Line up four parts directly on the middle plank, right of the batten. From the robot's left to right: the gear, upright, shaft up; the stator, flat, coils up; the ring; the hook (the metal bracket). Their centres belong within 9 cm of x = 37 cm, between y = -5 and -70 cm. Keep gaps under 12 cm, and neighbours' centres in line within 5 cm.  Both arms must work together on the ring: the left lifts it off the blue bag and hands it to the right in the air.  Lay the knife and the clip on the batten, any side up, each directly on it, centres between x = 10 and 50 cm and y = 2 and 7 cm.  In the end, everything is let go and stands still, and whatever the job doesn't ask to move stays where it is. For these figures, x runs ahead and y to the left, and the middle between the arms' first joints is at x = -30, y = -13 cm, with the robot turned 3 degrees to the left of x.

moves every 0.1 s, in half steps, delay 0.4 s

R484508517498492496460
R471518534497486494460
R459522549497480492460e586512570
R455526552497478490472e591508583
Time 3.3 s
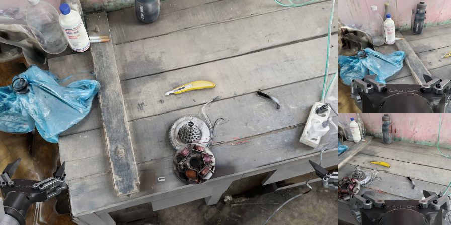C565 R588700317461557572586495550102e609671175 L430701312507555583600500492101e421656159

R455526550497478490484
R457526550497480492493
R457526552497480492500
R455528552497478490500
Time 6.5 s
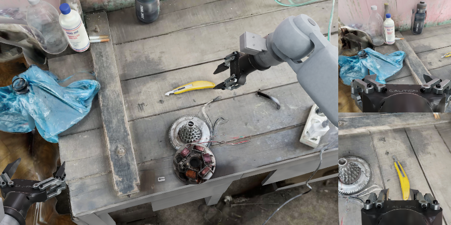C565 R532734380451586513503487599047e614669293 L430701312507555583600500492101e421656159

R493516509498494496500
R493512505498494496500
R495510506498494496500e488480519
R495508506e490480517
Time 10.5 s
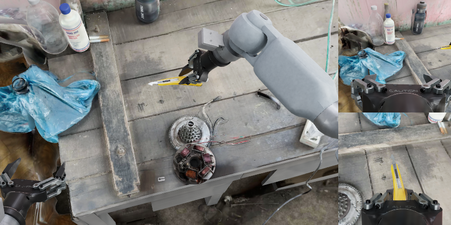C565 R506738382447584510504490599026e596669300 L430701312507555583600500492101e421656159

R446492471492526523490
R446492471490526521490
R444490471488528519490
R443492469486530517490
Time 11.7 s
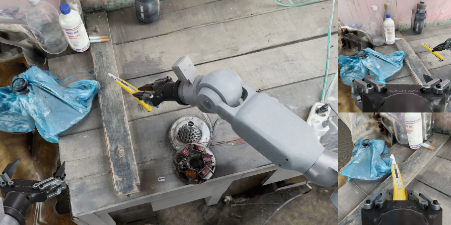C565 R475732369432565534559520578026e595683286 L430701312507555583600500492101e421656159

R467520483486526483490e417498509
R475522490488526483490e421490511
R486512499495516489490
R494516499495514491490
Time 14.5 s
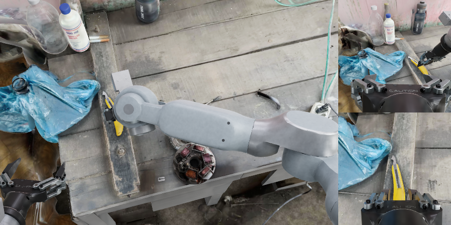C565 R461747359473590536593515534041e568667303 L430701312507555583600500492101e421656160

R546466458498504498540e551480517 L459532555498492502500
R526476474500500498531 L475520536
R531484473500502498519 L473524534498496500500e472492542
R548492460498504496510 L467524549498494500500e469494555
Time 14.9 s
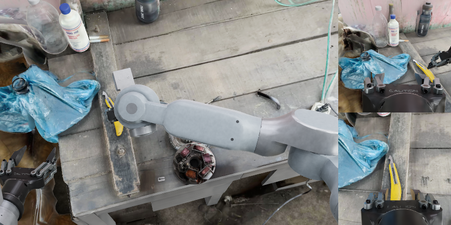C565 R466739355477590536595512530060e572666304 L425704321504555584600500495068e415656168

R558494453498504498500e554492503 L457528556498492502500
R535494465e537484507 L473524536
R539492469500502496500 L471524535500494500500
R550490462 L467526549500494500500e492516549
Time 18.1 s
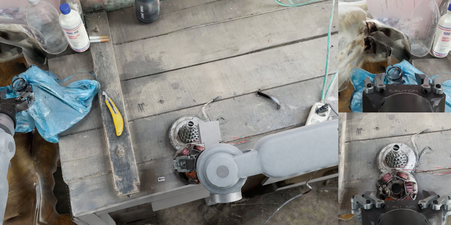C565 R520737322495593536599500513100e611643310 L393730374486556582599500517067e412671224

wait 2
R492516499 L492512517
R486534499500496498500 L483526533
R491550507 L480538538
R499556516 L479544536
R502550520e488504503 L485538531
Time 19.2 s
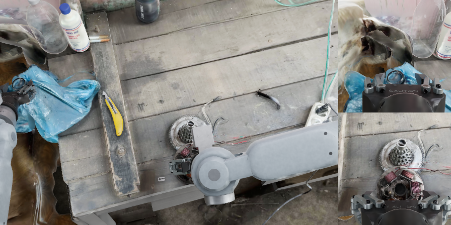C565 R517746323494593536599500515100e607647310 L391735383486555582599500516067e415672234

R502502502500500500460 L496502498498500500460
R502502502500500500460 L496502498498500502460
L496502498500500502460
R502476502 L498482498
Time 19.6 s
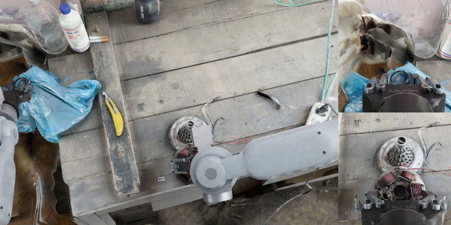C565 R517749324495593535599500515092e606647311 L390738386486555582599500517044e417672238

R502452502 L500462496
R495410506 L513430491
R487386507 L526416484
R487422509 L523442490
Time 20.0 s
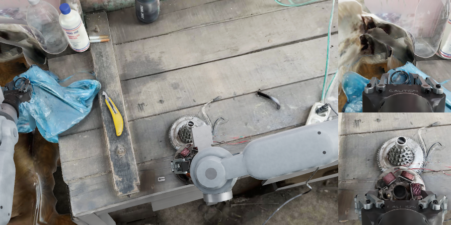C565 R518749324495594535599500515092e606646311 L390738385486556582599500516044e417672238

R489468507 L512474501
R498494502
R498494502
R498494502
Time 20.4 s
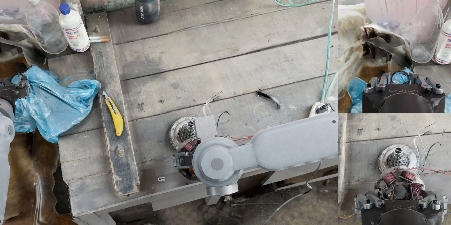C565 R519736323496594534599499514092e609640312 L392728383485556581598501517044e414671233

R498494504
R498496504
R498496504
R500496504
R500496504
R498496504
R498496504
R498496504
R498476520 L524498498500508500490
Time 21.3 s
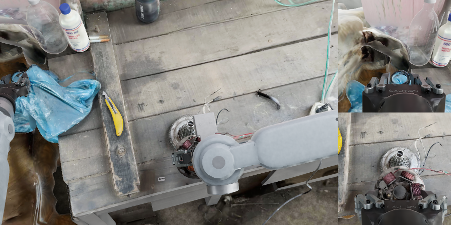C565 R518733324495594535599500515092e609639312 L393725383486555582599501516044e413670232

R501456536498500500490 L548496498502516500490
R503446556 L566494498504520502490
R506448569500500502490e513444507 L570494498502522502490
R508450569e511440507 L570494498502522502490
R505466551 L540492502502514502490
R505478551500500500490 L544492500502514502490
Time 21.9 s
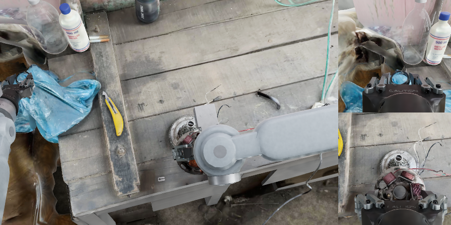C565 R519728327495594533599500516092e610636313 L399725383491555583600501510043e412670231

R505480559 L558492499504520502490
R510468585500502500490 L574488501504524502490
R505476559 L546494498502514502490
R505486557 L548490502504514502490
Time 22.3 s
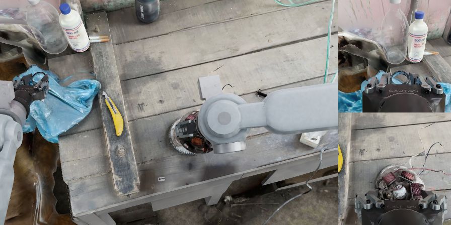C565 R520721337495595532599500517092e613627314 L410725382501554584600502497043e411669230

R506492565e496486504 L560490499504520502490
R511488583500500500490 L574492499502524502490e493488507
R509490559 L546490502502516502490
R507498559 L546490500502516502490
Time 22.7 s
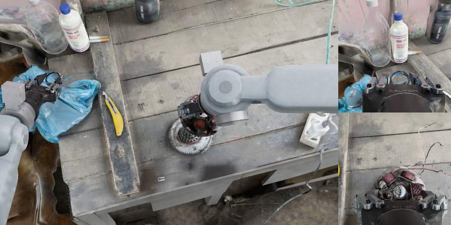C565 R522717347495595531599500517092e613624314 L420724382510553584599503486043e411668229

R506504567498500502490 L558492497504520502490
R513504583 L572490499504524502490
R511500561e490510503 L548492500502514502490
R505508555500502500490e484514505 L550490503504514500490
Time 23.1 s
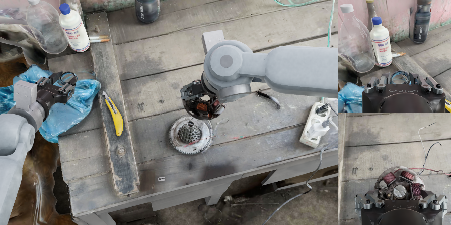C565 R523716359495595529598499518092e613622314 L431723381520552583596505473043e410667230

R505524559 L564490500504520502490
R511530573498500500490 L576492499502524502490
R511518551 L550490503502516500490
R509530539 L548492502502516500490
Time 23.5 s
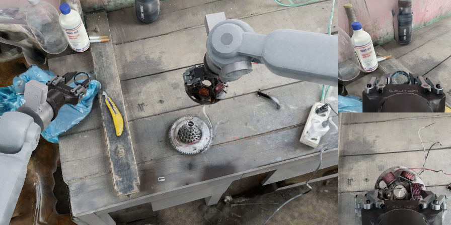C565 R525718371495596528598500519092e610623315 L442722380531551580591507460043e410666232

R505548539498500500490 L558496499504520502490
R510564541496500498490e457510510 L574492499504522502490
R511540531e469494509 L548496498502514502490
R510538525500502498490 L548492500502516502490
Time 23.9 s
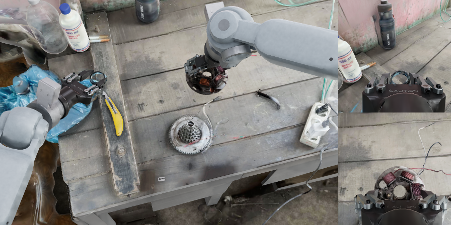C565 R526723381495596526598500519092e606625316 L453721380540550577586508450043e410666234

R502550526500500500490 L564492500502522502490
R504568520498500500490 L576490501504524502490e521510530
R509558513 L572492499504524502490e522512528
R507540511498502500490e474504504 L572492499504522500490
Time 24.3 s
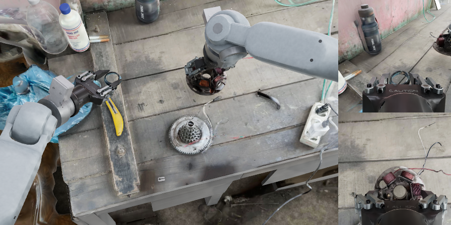C565 R527734386495597524598500520092e599628318 L465721379549550571578511438043e412666238

R503528508e473494506 L564492500504520502490
R503514510 L544494500502514502490
R505502512 L534494501500512500490
R499502510 L534496501502512500490
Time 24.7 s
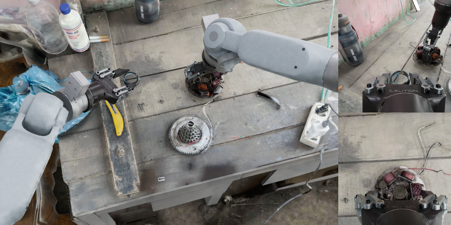C565 R527745389495597523598500521092e595633318 L477720378559550564567513427043e415667243

R497504506e486486505 L536496501502510502490
R499504506e483484507 L530496501500508502490
R503498510 L524494500502508500490
R501494512 L520496502502506500490
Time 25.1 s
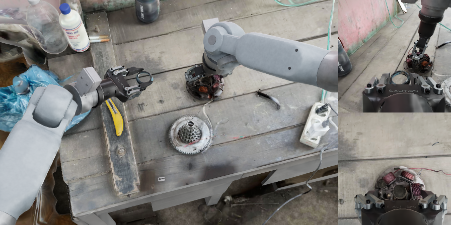C565 R528749389495597522598500521092e591632319 L488718378566549557558515420043e417667248

R499496508 L516500501500504500490
R497498508 L516494501500504500490
R497498508e486484505 L514496501502506500490
R499498506e484480505 L516496501
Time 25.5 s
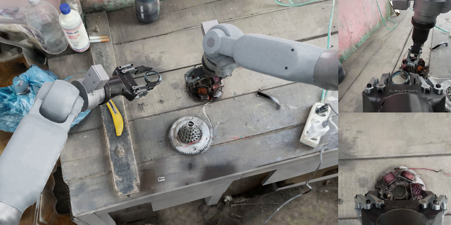C565 R528751389495597522598500521092e589631319 L493718377569550553553516417043e419666251

R503496510 L514498501500504502490
R501496510 L510496501
R497494508502500500514 L508494503
R499494506502500500510 L504498500
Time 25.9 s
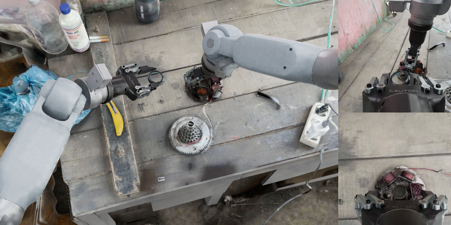C565 R527752389495597522598501521092e588630320 L495718377570549551551516415043e420666253

R499494506502500500509 L504498500
L504498500
R502504500 L504498500
R504504500 L504498500
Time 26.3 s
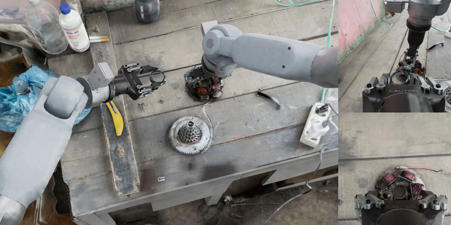C565 R527751389495597522598500521095e588629320 L496718377570550550549517415043e420666253

R502504500 L504498500
R502504498 L504498500
R502504498
R502504498
R502504498
R502504498
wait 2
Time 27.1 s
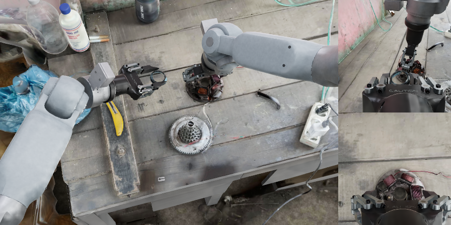C565 R527750390495597523598500521100e588628320 L497718377570550550549517415043e420666254

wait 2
R500478496500498500500
R503456490502494500500
R499424486506490499460
R494406479506486499460
R478396478506482501460
R470394481508484501460
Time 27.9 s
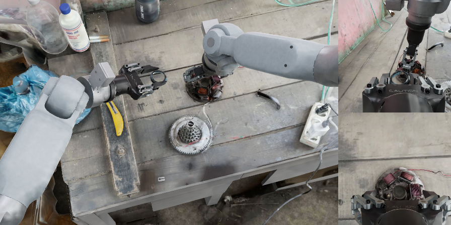C565 R528749389495597523598500522100e589626320 L497718377570550550549517415043e420666254

R454398480508482501461
R442404475508482501473
R438430474508484501488
R436454472506486501500e474460502
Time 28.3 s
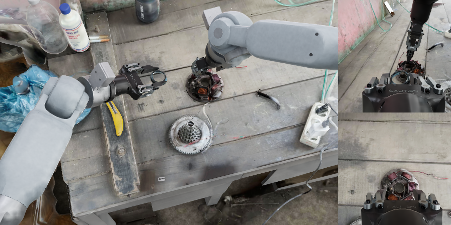C565 R527731386493596527595498530055e597615320 L497718377570550550549517415043e420666254

R442468473504488498500e468466503
R465476485504492498500
R473488488504494500500
R469496485502494500500
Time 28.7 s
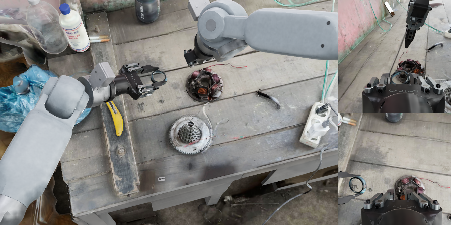C565 R516715382490594531591497540023e597606319 L497718377570550550549517415043e420666254

R465496485502494500500e472484501
R473496490e474482502
R483494492502496498500
R485496493
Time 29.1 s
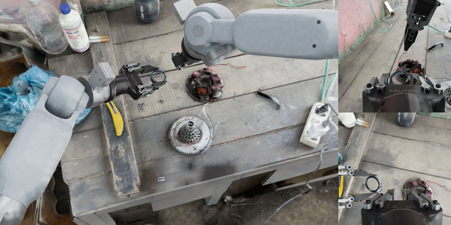C565 R509711379488594533589495545022e593602320 L497718377570550550549517415043e420666254

R485496493
R488496495502498500500
R488496495
R487498493
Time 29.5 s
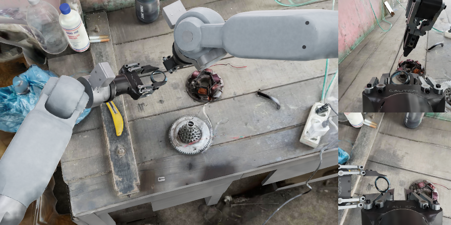C565 R504711377487593533588495548022e589600320 L497718377570550550549517415043e420666254

R485496493500498500500
R490496495
hold
Re494490499
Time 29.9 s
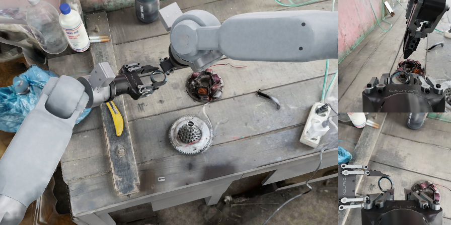C565 R502711376487593534587494548022e588600320 L497718377570550550549517415043e420666254

Re494490499
hold
hold
hold
